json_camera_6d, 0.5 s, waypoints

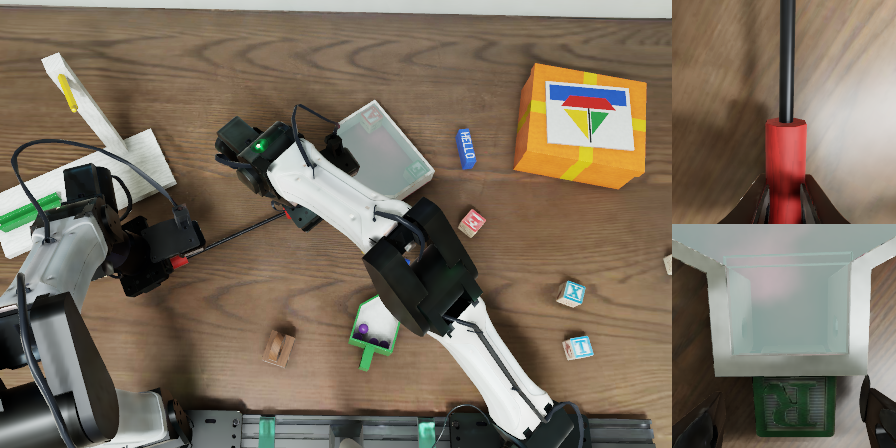R -36 -43 933, 24 11 97, 58 78 -23, 64. L -269 66 880, 19 23 95, 45 84 -29, 16. Camera 892, 2 -33 -95
{"right": {"position": [-0.036, -0.043, 0.933], "rotation": [0.777, -0.618, -0.119, 0.583, 0.779, -0.232], "gripper": 0.064}, "left": {"position": [-0.269, 0.066, 0.880], "rotation": [0.873, -0.485, -0.055, 0.450, 0.844, -0.291], "gripper": 0.016}}

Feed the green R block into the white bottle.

{"right": {"position": [-0.049, -0.045, 0.892], "rotation": [0.781, -0.615, -0.111, 0.583, 0.781, -0.225], "gripper": 0.064}, "left": {"position": [-0.264, 0.062, 0.882], "rotation": [0.867, -0.497, -0.025, 0.470, 0.834, -0.290], "gripper": 0.000}}
